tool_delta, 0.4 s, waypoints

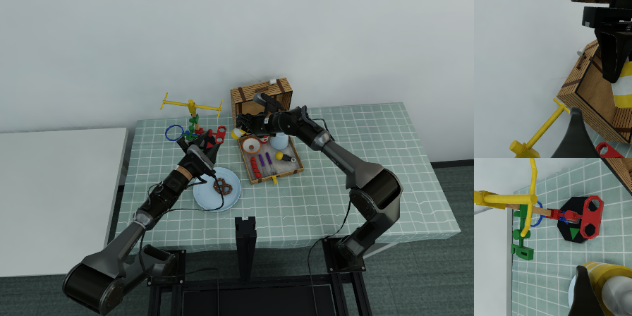R 5 717 525, -57 69 44, 77 64 1, 33. L -93 676 447, 53 5 84, 58 70 -41, 44. Camera 981, -2 87 50, 100 2 0

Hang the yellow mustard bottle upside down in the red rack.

R497456475521499502467 L505499503499502502501
